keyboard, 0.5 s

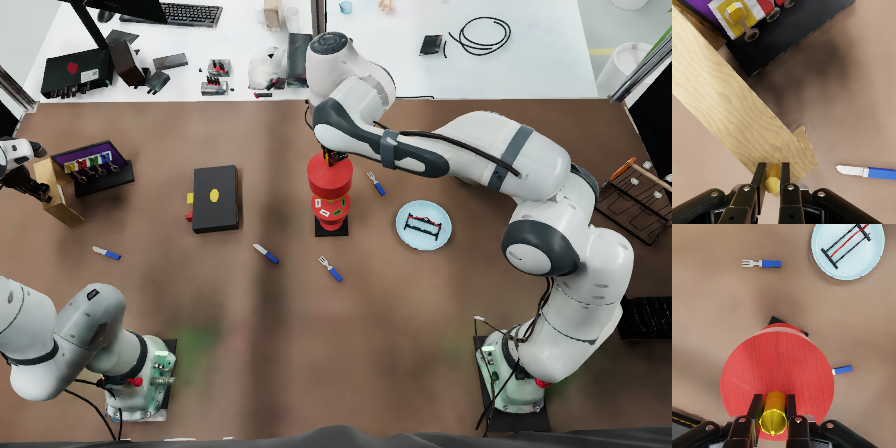R -16 835 593, 0 100 0, 50 0 -86, 23. L -888 1035 589, 0 100 -1, 97 0 -23, 15. Camera 1208, 0 90 44, 100 0 0

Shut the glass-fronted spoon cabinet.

R> x23 L> d63 w35 q25 x15
